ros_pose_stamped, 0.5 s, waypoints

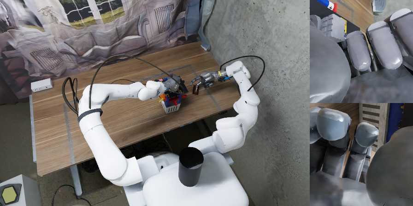R 508 -384 159, -38 87 -33, -64 1 76, 93, tips -64 -113 231, -65 -223 230, -8 -128 156, 13 -124 144, 20 -139 139. L 549 -204 229, 88 -9 -46, -9 -100 1, 37, tips -56 149 226, -54 193 226, -16 144 139, 0 148 130, 17 150 126. Camera -195 170 1238, 52 -19 -83, -34 -94 0
right_pose: {position: {x: 0.5078, y: -0.3842, z: 0.1587}, orientation: {x: -0.405, y: 0.706, z: 0.577, w: 0.063}}
right_gripper: {position: 0.0933}
right_thumb: {thumb_x: -0.0642, thumb_y: -0.1129, thumb_z: 0.2309}
right_index: {index_x: -0.0646, index_y: -0.2227, index_z: 0.2304}
right_middle: {middle_x: -0.0081, middle_y: -0.1280, middle_z: 0.1561}
right_ring: {ring_x: 0.0127, ring_y: -0.1242, ring_z: 0.1441}
right_little: {little_x: 0.0202, little_y: -0.1393, little_z: 0.1391}
left_pose: {position: {x: 0.5492, y: -0.2038, z: 0.2289}, orientation: {x: 0.853, y: -0.038, z: 0.519, w: 0.027}}
left_gripper: {position: 0.0374}
left_thumb: {thumb_x: -0.0557, thumb_y: 0.1486, thumb_z: 0.2260}
left_index: {index_x: -0.0537, index_y: 0.1931, index_z: 0.2258}
left_middle: {middle_x: -0.0164, middle_y: 0.1437, middle_z: 0.1387}
left_ring: {ring_x: 0.0004, ring_y: 0.1479, ring_z: 0.1297}
left_little: {little_x: 0.0173, little_y: 0.1504, little_z: 0.1265}

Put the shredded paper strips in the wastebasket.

right_pose: {position: {x: 0.5078, y: -0.3842, z: 0.1587}, orientation: {x: -0.405, y: 0.706, z: 0.577, w: 0.062}}
right_gripper: {position: 0.0947}
right_thumb: {thumb_x: -0.0642, thumb_y: -0.1135, thumb_z: 0.2311}
right_index: {index_x: -0.0645, index_y: -0.2225, index_z: 0.2305}
right_middle: {middle_x: -0.0081, middle_y: -0.1280, middle_z: 0.1559}
left_pose: {position: {x: 0.5495, y: -0.2038, z: 0.2422}, orientation: {x: 0.853, y: -0.037, z: 0.520, w: 0.027}}
left_gripper: {position: 0.0400}
left_ring: {ring_x: 0.0004, ring_y: 0.1479, ring_z: 0.1298}
left_little: {little_x: 0.0173, little_y: 0.1503, little_z: 0.1266}
